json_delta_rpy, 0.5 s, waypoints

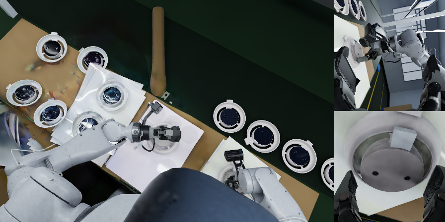R 333 -181 39, 0 0 -100, 64 -77 0, 102. L 349 110 195, 50 -86 9, -17 0 98, 96. Camera 163 51 1064, 26 16 -95, 53 -85 0

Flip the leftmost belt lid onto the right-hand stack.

{"right": {"position": {"x": 0.4, "y": -0.9, "z": 81.8}, "rotation": {"roll": 5.2, "pitch": -6.2, "yaw": -0.1}}, "left": {"rotation": {"roll": 0.1, "pitch": 0.0, "yaw": 0.0}, "grip": 0.81}}
